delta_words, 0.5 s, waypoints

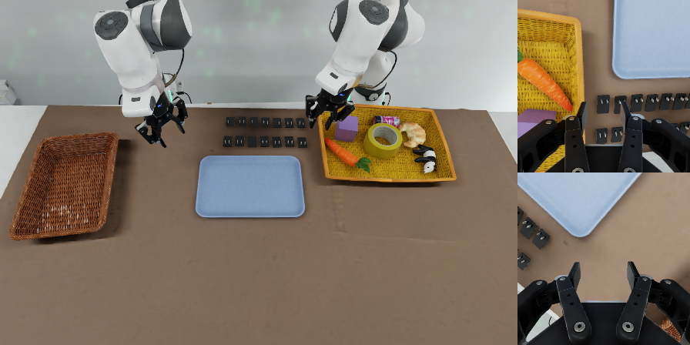R -222 715 631, 18 98 3, -72 15 -68, 62. L 194 716 689, -18 98 -2, -98 -18 -3, 45. Camera 868, 2 81 58, 100 -2 0

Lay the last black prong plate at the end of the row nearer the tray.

R left 1 away 3 tipaway 0 close 1 L right 0 close 1
